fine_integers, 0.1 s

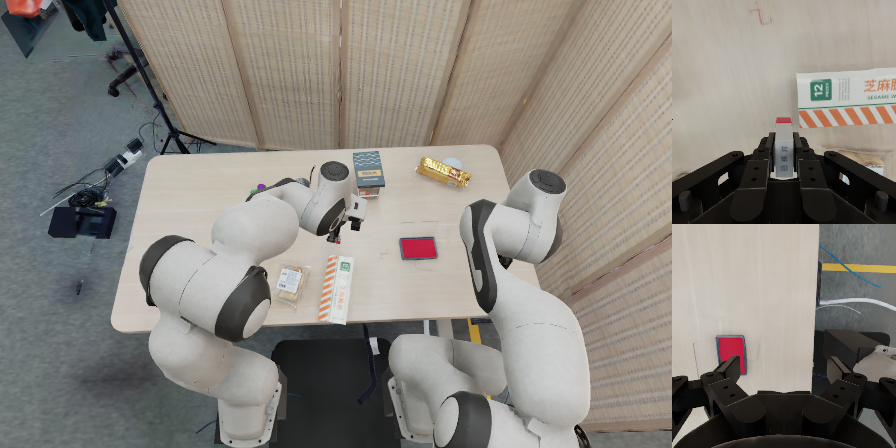R 283 -408 301, 0 2 -100, -100 -1 0, 85. L 419 -11 161, 0 0 -100, -97 23 0, 15. Camera -142 1 1245, 48 -1 -88, -2 -100 0
28328,-40840,30104,-22218,22013,128,8499,41881,-1130,16096,19535,-24579,31,1529

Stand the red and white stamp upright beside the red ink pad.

28332,-40837,30098,-22224,22010,128,8500,42645,-7221,15923,20070,-24166,-102,40
